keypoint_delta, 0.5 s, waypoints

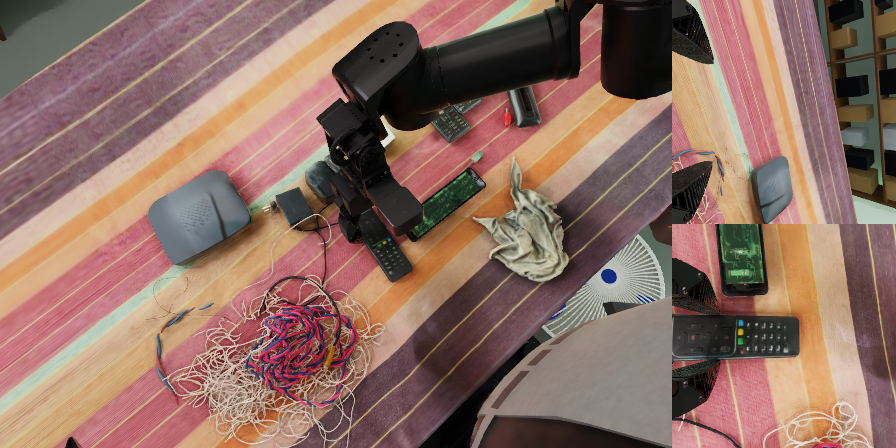R 66 760 184, 18 94 -28, -84 0 -54, 47. L -347 551 -121, -27 60 75, 94 1 33, 92. Camera 771, 0 97 25, 100 0 0

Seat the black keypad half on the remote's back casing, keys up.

R500453500489498485506497500
